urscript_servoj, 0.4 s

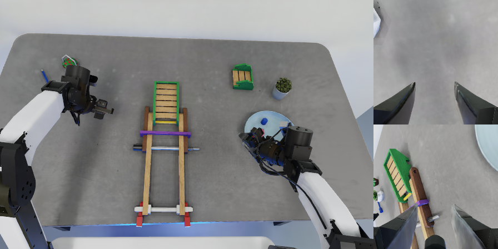R joints -6 76 40 -7 -36 46, 352 -238 115, 61 52 -59, -31 -54 -79, 35. L joints -7 113 88 -41 1 8, 467 246 76, 38 -5 -92, -24 -97 -4, 43. Camera 3 -1 842, 48 -7 -88, -1 -100 8
servoj([-0.0984, 1.3312, 0.6931, -0.1257, -0.6289, 0.8109]) # right
rq_move(149) # right
servoj([-0.1204, 1.9657, 1.5381, -0.7158, 0.0095, 0.1371]) # left
rq_move(126) # left

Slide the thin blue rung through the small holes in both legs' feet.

servoj([-0.1020, 1.3458, 0.7085, -0.1359, -0.6075, 0.8384]) # right
rq_move(150) # right
servoj([-0.1089, 1.9599, 1.5443, -0.7111, -0.0148, 0.1104]) # left
rq_move(124) # left
